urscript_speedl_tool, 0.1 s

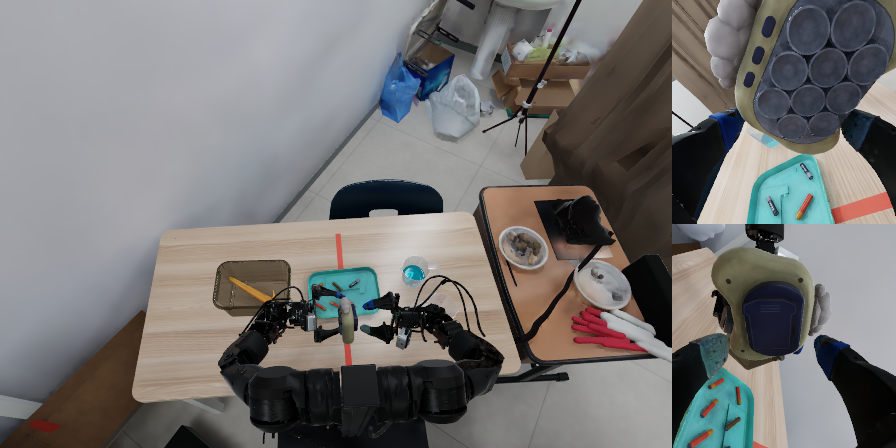R 76 1031 340, -99 -10 -3, 8 -87 49, 70. L 23 1052 362, 100 -6 1, 4 59 -81, 81. Camera 1244, 0 85 53, 100 0 0

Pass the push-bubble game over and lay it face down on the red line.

speedl(in_tool([-0.001, -0.004, 0.030, -0.06, 0.02, -0.03]), a=5) # right
rq_move(64) # right
speedl(in_tool([0.000, 0.000, 0.000, 0.00, 0.00, 0.00]), a=5) # left
rq_move(145) # left
